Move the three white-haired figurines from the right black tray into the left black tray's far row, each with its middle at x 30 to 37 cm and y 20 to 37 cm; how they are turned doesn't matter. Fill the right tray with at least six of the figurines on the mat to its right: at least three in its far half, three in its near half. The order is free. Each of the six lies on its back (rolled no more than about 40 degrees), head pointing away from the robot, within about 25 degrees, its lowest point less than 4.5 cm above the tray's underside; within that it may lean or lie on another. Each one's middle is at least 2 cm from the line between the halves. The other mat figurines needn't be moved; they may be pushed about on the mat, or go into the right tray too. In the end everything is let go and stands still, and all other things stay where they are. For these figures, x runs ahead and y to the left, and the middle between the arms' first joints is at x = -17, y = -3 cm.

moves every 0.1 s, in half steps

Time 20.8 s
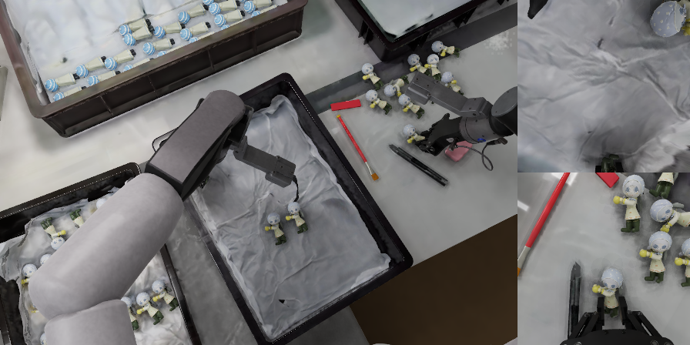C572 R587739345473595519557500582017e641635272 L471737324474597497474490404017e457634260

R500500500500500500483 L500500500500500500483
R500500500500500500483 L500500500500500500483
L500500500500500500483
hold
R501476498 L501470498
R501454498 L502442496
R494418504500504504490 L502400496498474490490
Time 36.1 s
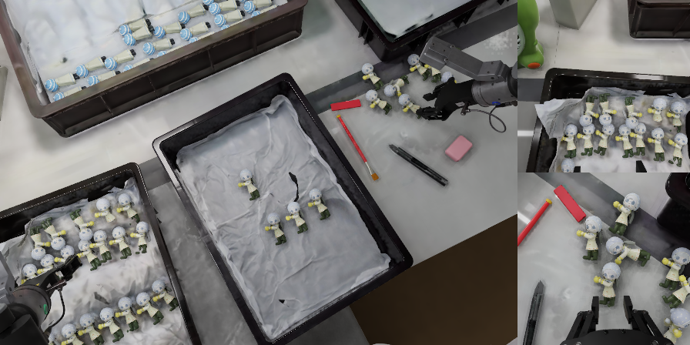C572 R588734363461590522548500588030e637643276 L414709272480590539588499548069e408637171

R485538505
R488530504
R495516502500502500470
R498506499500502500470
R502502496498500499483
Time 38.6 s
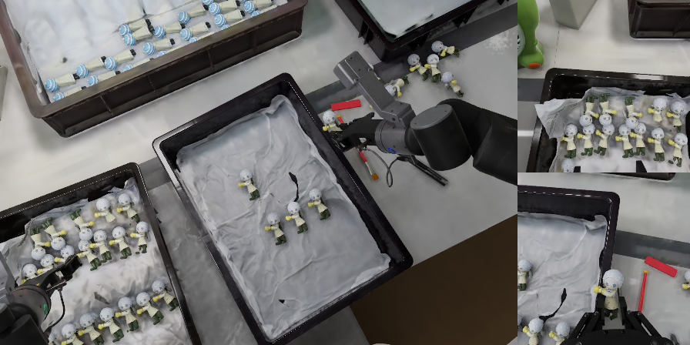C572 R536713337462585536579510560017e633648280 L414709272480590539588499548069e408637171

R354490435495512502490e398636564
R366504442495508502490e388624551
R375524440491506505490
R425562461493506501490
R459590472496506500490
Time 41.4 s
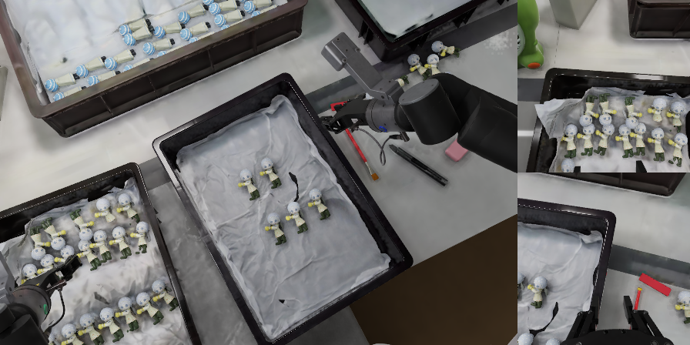C572 R539713350463586534575507566030e630651284 L414709272480590539588499548069e408637171

R615500593500498489500
R612498596499500491500
R611498593498500490500
R596526583499502491500
R573550574499504493500
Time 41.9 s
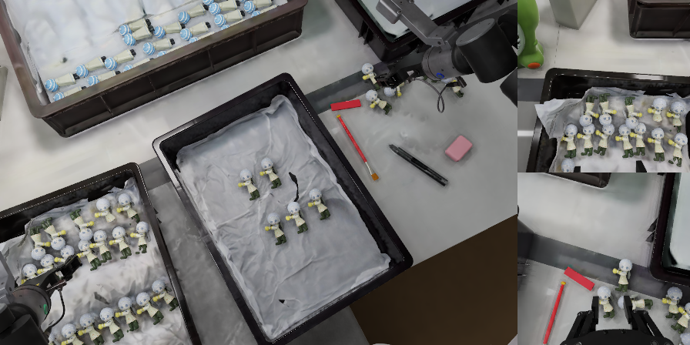C572 R566716372470590533574500567030e631648284 L414709272480590539588499548069e408637171

R538564539495502496500
R511560522
R500538506
R501516498
hold
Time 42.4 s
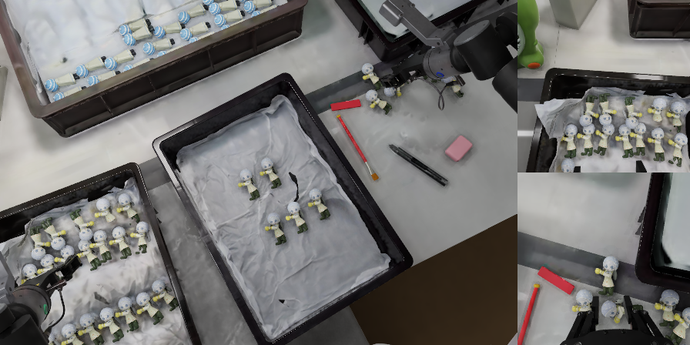C572 R569726376471590531575501566030e627652287 L414709272480590539588499548069e408637171

hold
R491524505501502498500
R487546510499504497500
R484554508
R487550512
R492538510
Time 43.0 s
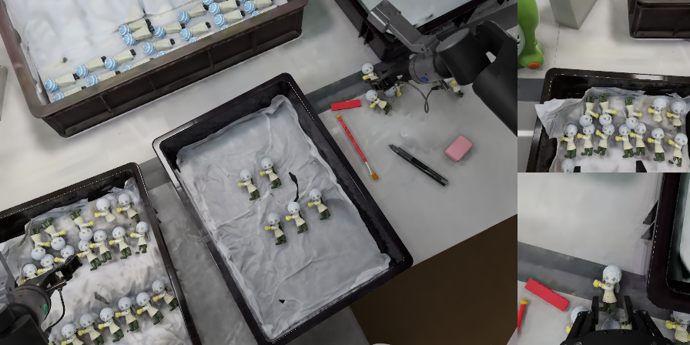C572 R566736379472591532576500565030e623656289 L414709272480590539588499548069e408637171

R493528506
R497514503498502499470
R498504499500502500470
R499500502500500500481
R500500500500500500481
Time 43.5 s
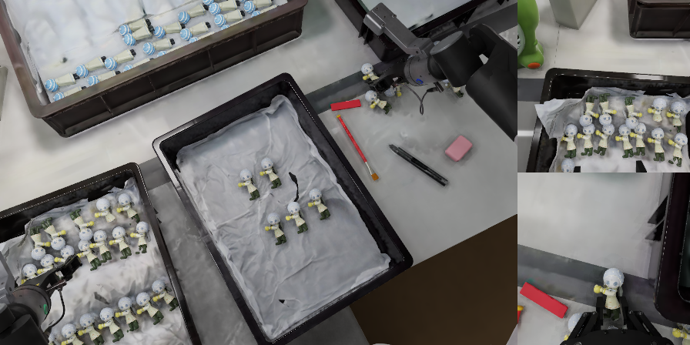C572 R566739380473591531576500565020e622657290 L414709272480590539588499548069e408637171

R500500500500500500481
hold
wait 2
R503470493
R508442486
R508400480503502503490
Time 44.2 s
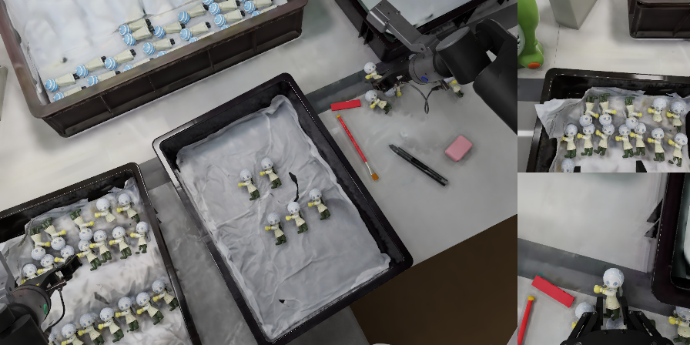C572 R566731377472591530576502565020e625655289 L414709272480590539588499548069e408637171

R505376467502502505490
R480392453504502506490
R457420441505504509490
R425466419501504507490
R408492412500506506490
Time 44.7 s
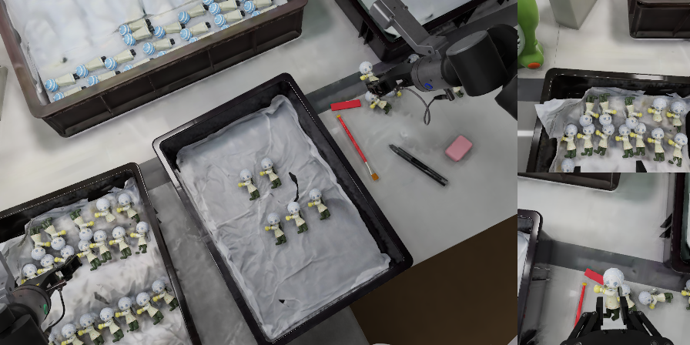C572 R555711362468588534580506560020e632648283 L414709272480590539588499548069e408637171

R394504405498506506490
R391502407498508504490
R385500407499508502490
R383500406498508499490
R396514421498506499490
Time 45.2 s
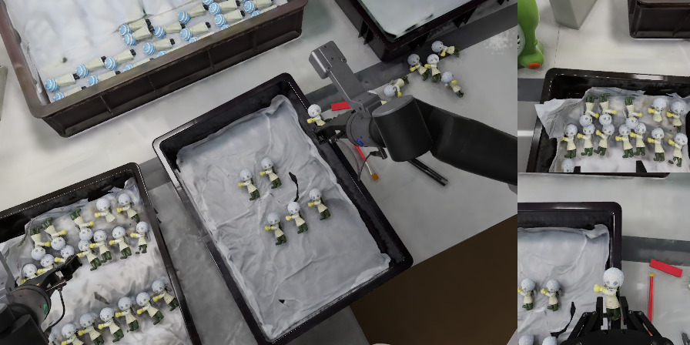C572 R529713339471589536586507551020e624658288 L414709272480590539588499548069e408637171

R413526434498504499490
R451566452496506498490
R475598466496504498490
R498598478495504496490
R503576482
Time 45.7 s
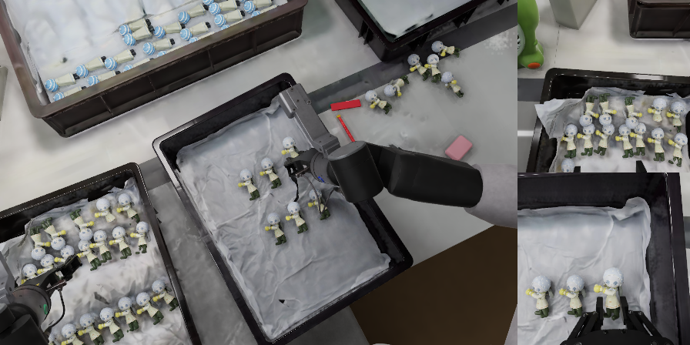C572 R520730331474589537588506547020e615669290 L414709272480590539588499548069e408637171

R502548490
R503536493e499498502
R501518498e498494504
R505504504
R502498505
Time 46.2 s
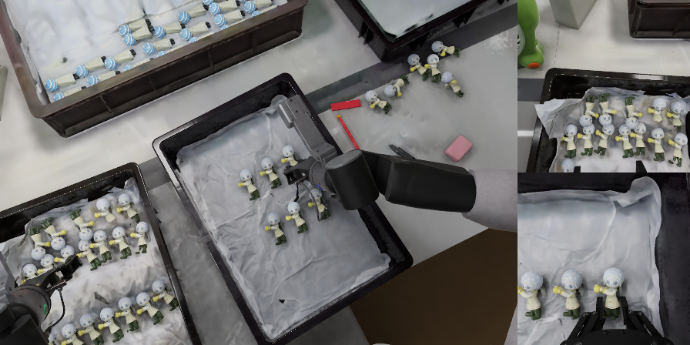C572 R520736329474590535588507547020e615669289 L414709272480590539588499548069e408637171

R501498503
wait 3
R501500503500500500514
R501500503500500500512
R505480493500500500509
R510462487
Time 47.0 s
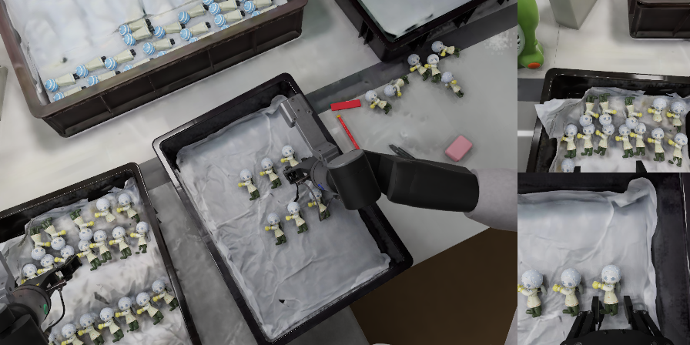C572 R521733329475590535588506547030e616668289 L414709272480590539588499548069e408637171

R506426485500496500500
R502402484500492500500
R487396473504488502540
R480406455504486502540e497460523
R477432451501490503527e493462523
